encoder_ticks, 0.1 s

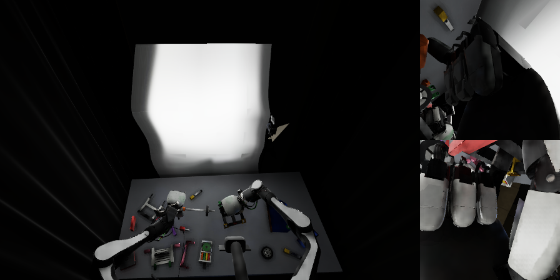R joints -25 -86 107 -104 76 -6, 445 -74 92, -24 -6 -97, 21 -98 1, 15, tips 32 94 73, 33 53 78, 25 75 10, 40 75 -2, 55 74 -17. L joints 33 -52 55 -78 -31 133, 474 213 120, 3 -54 -84, 99 -8 9, 19, tips 35 -96 68, 35 -50 70, 16 -73 11, 30 -72 -4, 44 -72 -18. Camera -56 55 1193, 70 -2 -71, -4 -100 -2
1761,1069,3260,869,2918,1985,15,32,94,73,33,53,78,25,75,10,40,75,-2,55,74,-17,2423,1460,2672,1165,1695,3557,19,35,-96,68,35,-50,70,16,-73,11,30,-72,-4,44,-72,-18

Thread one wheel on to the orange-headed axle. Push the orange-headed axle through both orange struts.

1770,1070,3293,877,2917,2000,0,32,95,73,33,53,78,25,75,10,40,75,-2,55,74,-17,2505,1412,2632,1245,1499,3450,0,35,-96,68,35,-50,70,16,-73,11,30,-72,-4,44,-72,-18
